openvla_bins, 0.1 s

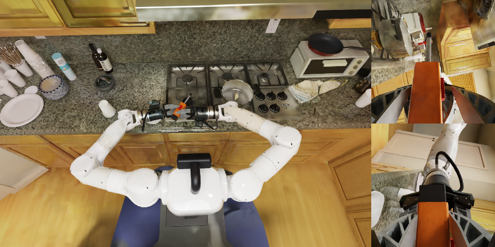R -41 -56 1048, -100 5 3, -4 -33 -94, 34. L -40 -78 1050, 97 -22 4, -4 -31 -95, 53. Camera 1092, -2 -49 -87

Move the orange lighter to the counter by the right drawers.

128 128 128 128 128 128 62 128 128 127 128 129 128 168
